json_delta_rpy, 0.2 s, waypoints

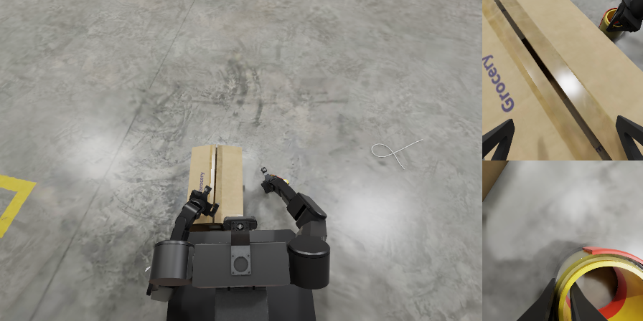R 506 -160 49, 39 24 -89, 52 -86 0, 13. L 345 147 257, 57 -36 -74, -55 -83 -3, 99. Camera -89 4 1489, 46 -1 -89, -2 -100 0

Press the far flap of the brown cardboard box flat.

{"right": {"position": {"x": -2.5, "y": 6.9, "z": -0.5}, "rotation": {"roll": 0.0, "pitch": 0.3, "yaw": -0.1}, "grip": 0.00}, "left": {"position": {"x": -22.6, "y": -14.6, "z": -30.8}, "rotation": {"roll": 0.6, "pitch": -0.3, "yaw": 0.2}}}
